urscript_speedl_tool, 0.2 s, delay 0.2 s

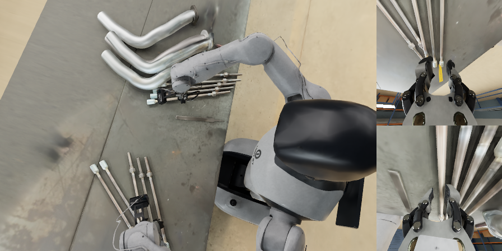R -23 1068 414, 0 100 0, -13 0 99, 28. L -133 932 -172, 0 100 0, 96 0 27, 32. Camera 1086, 1 97 24, 100 -1 0

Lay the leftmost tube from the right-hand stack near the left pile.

speedl(in_tool([0.004, -0.002, -0.001, 0.00, 0.00, 0.00]), a=5) # right
rq_move(197) # right
speedl(in_tool([0.002, 0.002, 0.001, 0.00, 0.01, 0.00]), a=5) # left
rq_move(187) # left
